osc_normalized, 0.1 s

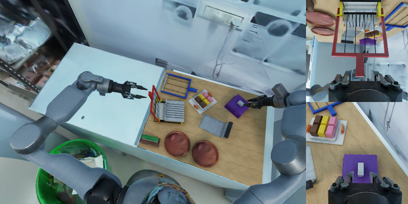R 696 -351 123, 23 40 -88, 87 -50 0, 39. L 482 232 271, 23 -95 -23, 97 24 0, 45. Camera 104 57 1068, 39 14 -91, 33 -95 0

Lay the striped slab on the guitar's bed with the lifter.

[0.000, 0.000, 0.000, 0.000, 0.000, 0.000, 0.25, -0.003, 0.011, 0.002, 0.000, 0.000, 0.000, 0.11]
